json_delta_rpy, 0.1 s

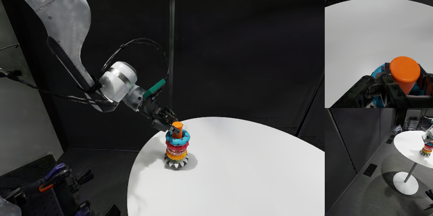R 581 -161 180, 36 -79 -50, -91 -42 1, 40. Camera 186 -484 542, 61 63 -47, 72 -70 -1

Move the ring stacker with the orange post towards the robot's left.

{"arm": {"position": {"x": -0.3, "y": 0.0, "z": -0.4}, "grip": 0.29}}
